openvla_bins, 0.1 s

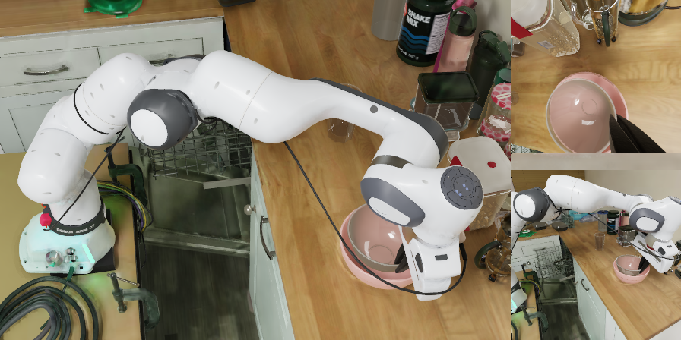R 281 189 1243, -7 46 89, 14 88 -45, 5. Camera 1436, 0 -66 -75

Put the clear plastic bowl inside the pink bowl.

128 130 130 128 128 128 0
